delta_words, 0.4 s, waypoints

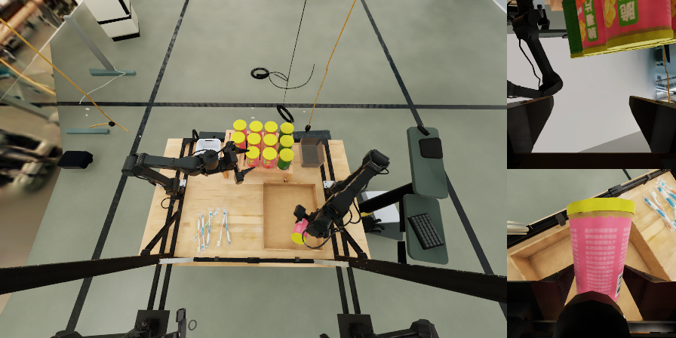R 233 895 84, -44 86 -25, -79 -24 57, 68. L -24 682 349, 92 20 32, -30 -15 94, 79. Camera 1014, -1 91 41, 100 1 0

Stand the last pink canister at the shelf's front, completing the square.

R left 15 up 18 away 9 tipnear 7 cw 9 tipleft 6 close 10 L right 6 up 21 near 14 tipaway 9 cw 16 tipright 2 open 1
